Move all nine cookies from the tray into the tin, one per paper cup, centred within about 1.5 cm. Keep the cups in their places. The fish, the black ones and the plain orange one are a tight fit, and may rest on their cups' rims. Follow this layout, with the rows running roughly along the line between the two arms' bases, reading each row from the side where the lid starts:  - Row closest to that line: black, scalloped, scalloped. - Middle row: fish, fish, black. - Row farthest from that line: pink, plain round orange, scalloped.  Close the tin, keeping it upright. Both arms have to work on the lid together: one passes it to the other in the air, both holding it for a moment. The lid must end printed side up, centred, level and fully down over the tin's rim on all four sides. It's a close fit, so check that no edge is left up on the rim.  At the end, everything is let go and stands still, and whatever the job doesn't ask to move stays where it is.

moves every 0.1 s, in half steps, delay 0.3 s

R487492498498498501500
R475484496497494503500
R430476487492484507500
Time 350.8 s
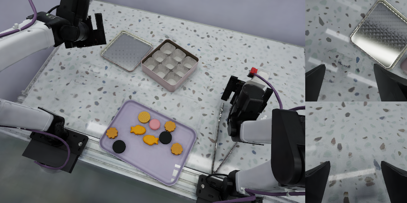C564 R588666343547534582588493453087 L443643384496570571599497509088

R392464481489476512500
R351468472479468518500
R334484458467466522500
R330496453454468520495
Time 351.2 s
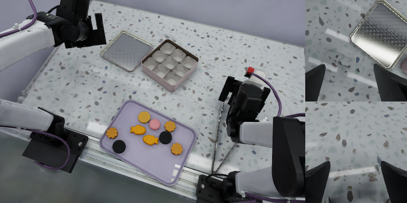C564 R580663342539536584592493460087 L443643384496570571599497509088

R331502449447468518495
R334506444441470513489
R337508441437470508492
R338514438435470503486
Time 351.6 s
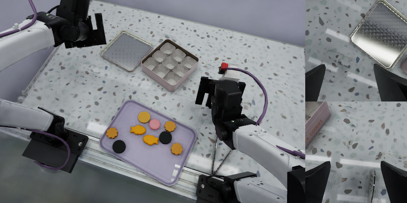C564 R550659338513551585599499486083 L443643384496570571599497509088

R337518436436470498491
R341520435443470494490
R344518438449472492495
R370520446460476492500
